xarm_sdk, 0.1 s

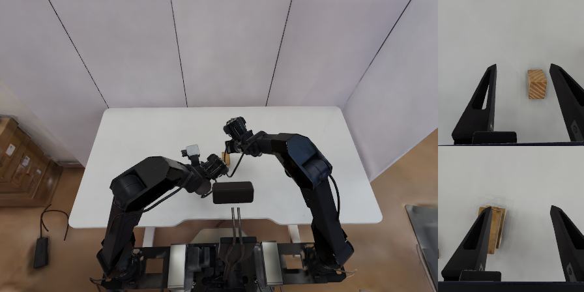R 422 -61 99, 59 13 -80, 20 -98 -2, 58. L 330 103 100, 74 19 -64, 24 -97 -1, 53. Camera -133 28 919, 56 -2 -83, -3 -100 0
right.set_servo_cartesian([421.7, -60.9, 98.7, -178.8, -36.9, 10.6])
right.set_gripper_position(514)
left.set_servo_cartesian([330.4, 102.9, 99.5, -179.4, -49.9, 13.5])
left.set_gripper_position(463)

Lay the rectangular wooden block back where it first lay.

right.set_servo_cartesian([402.4, -36.8, 93.9, -179.8, -35.8, 3.8])
right.set_gripper_position(508)
left.set_servo_cartesian([323.0, 134.2, 119.0, -179.8, -49.7, 13.8])
left.set_gripper_position(465)
